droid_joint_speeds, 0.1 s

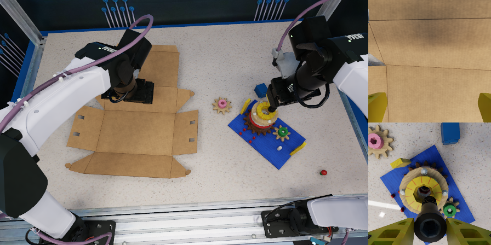R joints 6 85 77 -68 0 -3, 304 -264 167, 23 3 -97, 19 -98 1, 28. L joints -25 104 87 -58 -15 -21, 366 153 126, 33 11 -94, -9 -99 -15, 82. Camera -1 6 696, 42 -1 -91, -5 -100 -1

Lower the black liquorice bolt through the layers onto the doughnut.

[-0.01, 0.01, 0.02, 0.00, -0.01, -0.01, 0.75, 0.89, 0.18, 0.15, -0.29, 0.27, 0.49, 0.11]
